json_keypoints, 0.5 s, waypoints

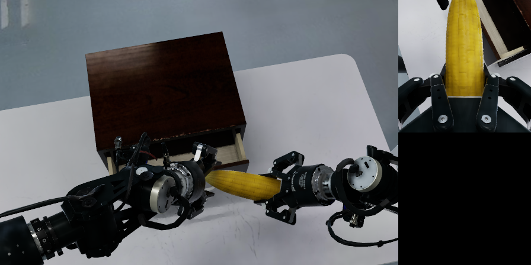R 334 -140 241, 29 53 -80, 91 -40 7, 50. L 371 -44 268, 24 -48 -84, 80 -40 45, 61. Camera 98 40 1155, 39 -8 -92, -20 -98 0
{"right": {"points": [298.8, -203.5, 336.7, 301.3, -125.9, 238.7, 365.7, -153.9, 243.4]}, "left": {"points": [342.1, 13.7, 369.7, 403.1, -60.0, 286.7, 338.5, -27.3, 249.9]}}

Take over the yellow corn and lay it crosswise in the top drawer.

{"right": {"points": [299.0, -203.6, 336.8, 319.8, -133.9, 240.1, 347.7, -146.1, 242.1]}, "left": {"points": [345.3, 8.8, 359.1, 405.0, -64.0, 275.2, 343.1, -32.7, 240.0]}}
